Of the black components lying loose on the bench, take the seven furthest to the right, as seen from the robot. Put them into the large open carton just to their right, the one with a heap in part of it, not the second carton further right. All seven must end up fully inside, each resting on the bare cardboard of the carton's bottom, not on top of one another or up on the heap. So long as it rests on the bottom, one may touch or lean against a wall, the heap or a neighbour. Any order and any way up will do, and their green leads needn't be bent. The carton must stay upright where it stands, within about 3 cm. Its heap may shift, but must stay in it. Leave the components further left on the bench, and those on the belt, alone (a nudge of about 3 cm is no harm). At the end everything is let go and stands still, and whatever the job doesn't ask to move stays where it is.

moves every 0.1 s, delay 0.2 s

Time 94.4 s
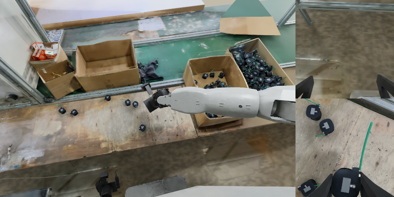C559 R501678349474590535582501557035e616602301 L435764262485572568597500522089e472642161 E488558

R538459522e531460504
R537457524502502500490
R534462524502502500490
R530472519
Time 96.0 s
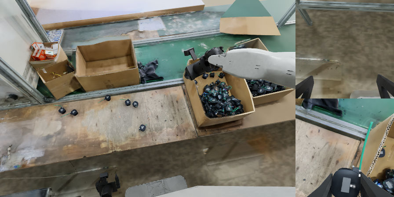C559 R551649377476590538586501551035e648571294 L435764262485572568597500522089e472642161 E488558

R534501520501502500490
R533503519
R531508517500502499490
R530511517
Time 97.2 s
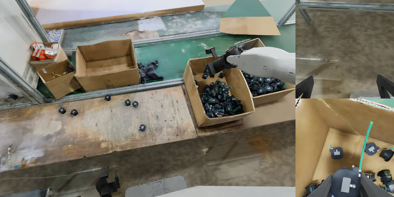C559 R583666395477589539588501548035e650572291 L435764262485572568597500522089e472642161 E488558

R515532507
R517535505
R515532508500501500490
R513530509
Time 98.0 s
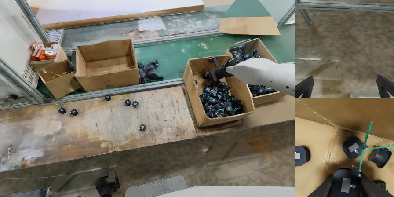C559 R596689403479589540589501546035e642583294 L435764262485572568597500522089e472642161 E488558

R500518497
R499511501
R498504502501499500514
R499500501501499500508
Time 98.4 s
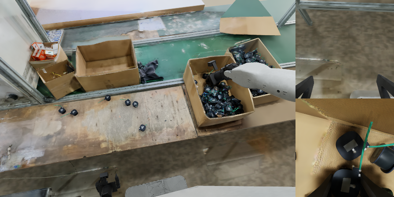C559 R597696403479590539589501546035e638588295 L435764262485572568597500522089e472642161 E488558

R498498501501500500507
R499499501
R498498501
R499499501
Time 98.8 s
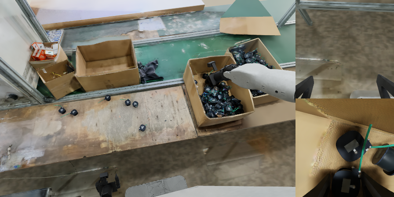C559 R597697403479589539589501546042e638589295 L435764262485572568597500522089e472642161 E488558

R499489500
R499478500
R500463499500498500500
R504450502501497500500
R503444498502493501500
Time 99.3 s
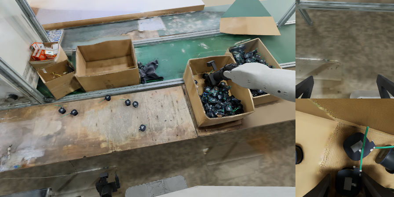C559 R595694402478589539588501547042e640587294 L435764262485572568597500522089e472642161 E488558

R502444491502488500500
R502445489501486500500
R502446490502485501500
R502447495502488501500
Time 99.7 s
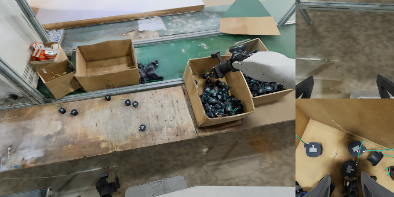C559 R595673399472588537581501558042e649577290 L435764262485572568597500522089e472642161 E488558

R503450497502491500500
R503470500501495500500
R501489500
hold
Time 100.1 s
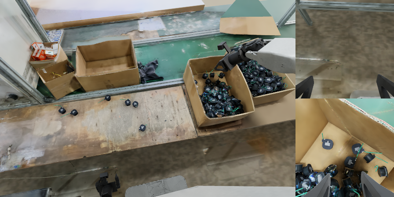C559 R595655397465587534571501571042e656568286 L435764262485572568597500522089e472642161 E488558

R500503498
hold
hold
hold
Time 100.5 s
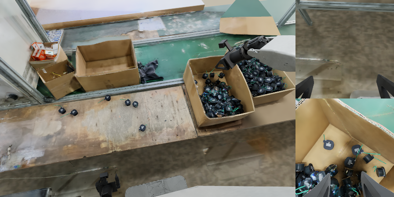C559 R595653397464587534570501571042e656567286 L435764262485572568597500522089e472642161 E488558

hold
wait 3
R490498494500498500519
R481498487501495500519
R472498481500493500511
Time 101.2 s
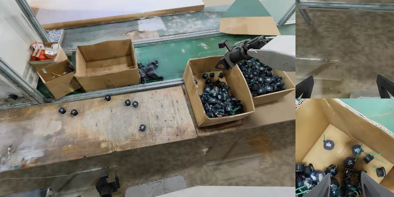C559 R595653397464587534570501572046e656567286 L435764262485572568597500522089e472642161 E488558

R470499480500492500500
R470499480500491501500
R470498481501490501500
R470497481501489501500
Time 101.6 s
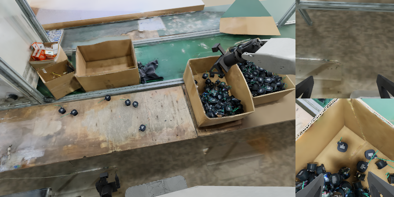C559 R584654390461587530562501578060e656567285 L435764262485572568597500522089e472642161 E488558

R469496481501489501500
R468496481501489501500e497505501
R467495482501488501500e497506502
R468500479500488501500
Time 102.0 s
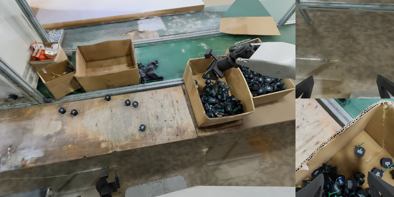C559 R574654381457587524550500586060e656567286 L435764262485572568597500522089e472642161 E488558

R469504476499488501500
R469502478500487501500
R468499481501487502500
R468499482500487502500
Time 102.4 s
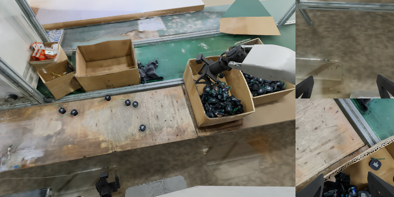C559 R562655373453587517535501594060e654569287 L435764262485572568597500522089e472642161 E488558

R468500482500486501500
R468501483501486501500
R466502483501487502500e489511508
R467504482501487502500e488514508
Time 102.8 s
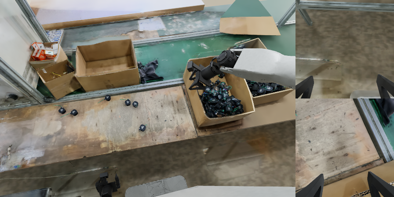C559 R551657365450586507517501599060e651571290 L435764262485572568597500522089e472642161 E488558

R469510479500486502500
R471514475499486501500
R470511480499487501500
R469508482500487501500
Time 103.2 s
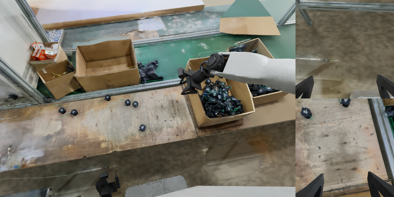C559 R539660358447585498497500600060e646575294 L435764262485572568597500522089e472642161 E488558

R468508484501487502500
R469509483500487502500e481516508
R471511482500488501500e481518507
R471514480499489501500
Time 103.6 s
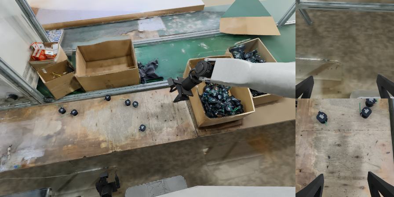C559 R528664350448584488479500598060e640579298 L435764262485572568597500522089e472642161 E488558

R471515478499488501500
R471512481500488501500
R470510482500489501500
R469510483500490501500e477517506
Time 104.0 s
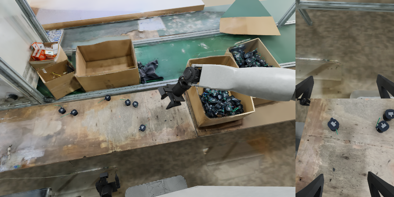C559 R517670342450584479463501593060e632585302 L435764262485572568597500522089e472642161 E488558

R469510483500490501500e476519504
R470515478499491502500
R472516477498492501500
R474513482499494501500
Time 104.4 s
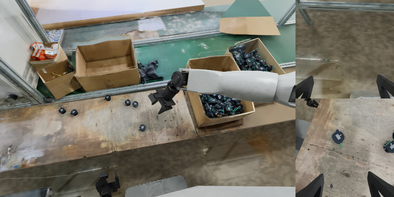C559 R506674336452584473450500587060e623591304 L435764262485572568597500522089e472642161 E488558

R482506490500496501500
R486505492
R488506494e491513495
R489507494e492514494
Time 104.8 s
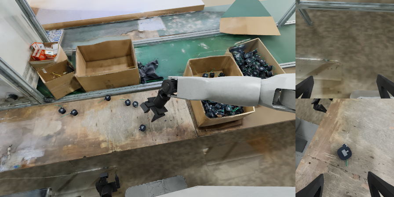C559 R497680328454583467443501582060e616596306 L435764262485572568597500522089e472642161 E488558

R490508490
R492506491
R494504496
R495503498
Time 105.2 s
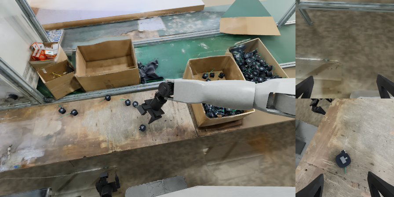C559 R494683326454582467443500582060e613600304 L435764262485572568597500522089e472642161 E488558

R494502499
R493502498500499500500
R495501498
R497500499e498505496
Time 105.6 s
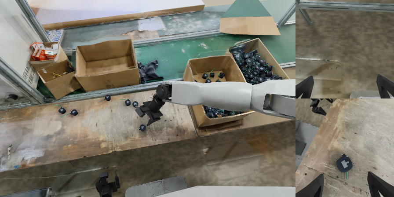C559 R492684325454583467443501582060e612601304 L435764262485572568597500522089e472642161 E488558

Re500504496
hold
hold
R500498501
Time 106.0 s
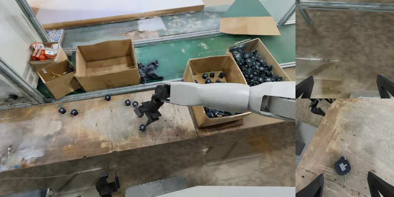C559 R490685324454583467442500582060e610603304 L435764262485572568597500522089e472642161 E488558

R500498501
R499498501
R500498501
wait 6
R496508496
R493518493
R492528491
R493533488
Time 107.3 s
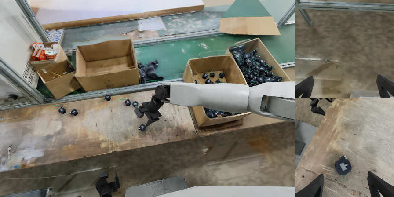C559 R490686325454583468443500582060e610604303 L435764262485572568597500522089e472642161 E488558

R497532492
R499527497
R499521499
R499516500
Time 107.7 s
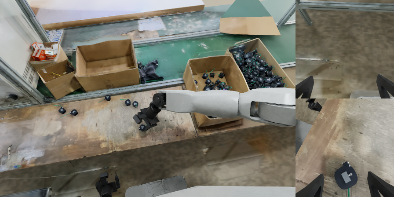C559 R489699321455583467442501582060e605609301 L435764262485572568597500522089e472642161 E488558

R498511499
R499509499e496508493
R499505499500500500460e498507493
R500503496500500500460
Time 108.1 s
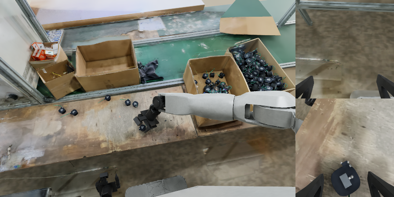C559 R488705322454583468443501582060e602611300 L435764262485572568597500522089e472642161 E488558

R501501496500500500460
R501501498500500500465
R501501498500500500465
R500501497499500500465
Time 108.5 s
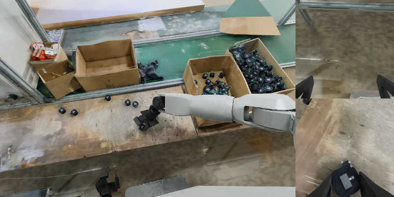C559 R488706323454583468443500582036e602613299 L435764262485572568597500522089e472642161 E488558

R501491498
R501481498
R500464500
R501453504
R499447509
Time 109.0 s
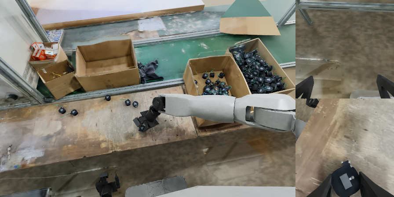C559 R488703320455583467442501582036e604612299 L435764262485572568597500522089e472642161 E488558

R499449510
R500470505
R500488503e502490506
R501498502e500494504
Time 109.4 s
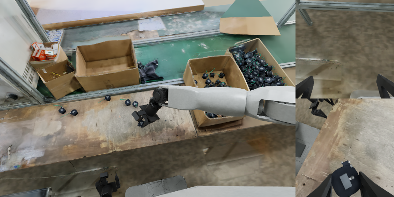C559 R488685321454583468443500582036e609606302 L435764262485572568597500522089e472642161 E488558

R500497501
R498494504
R499495504
R500497502
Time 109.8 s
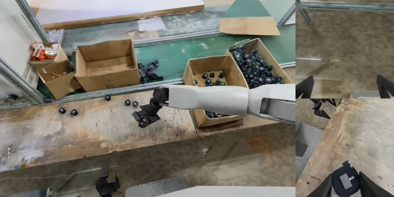C559 R489685320455583467442501582036e610605303 L435764262485572568597500522089e472642161 E488558

R500498501
R499498501
R500498501
hold
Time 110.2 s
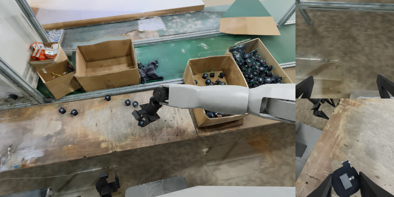C559 R488684321454583467442501582036e610604303 L435764262485572568597500522089e472642161 E488558

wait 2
R506490506501501500490
R512481512501503500490
R522468522501505500490
R528460529501507500490
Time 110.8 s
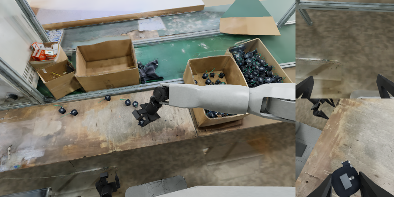C559 R489683322454583467443501582036e611603303 L435764262485572568597500522089e472642161 E488558

R533457531502508500490
R534458531502508500490
R534461528501508500490
R533462529501509500490
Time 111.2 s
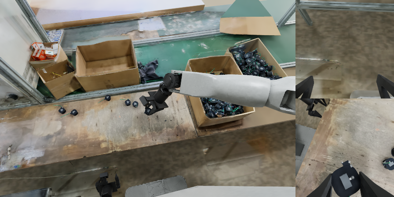C559 R499668333450583474451499587036e621596303 L435764262485572568597500522089e472642161 E488558

R530468526501508500490e525474496
R527474523502507500490e521477497
R525478523502507500490
R524481522501507500490
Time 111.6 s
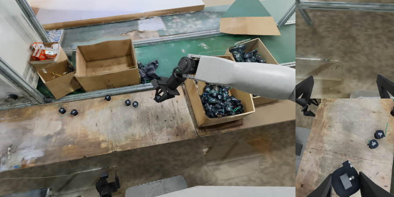C559 R511654343447583480461498592036e631587301 L435764262485572568597500522089e472642161 E488558

R526486522501507500490
R527487524501507500490
R529490525501507500490
R529492526502507500490
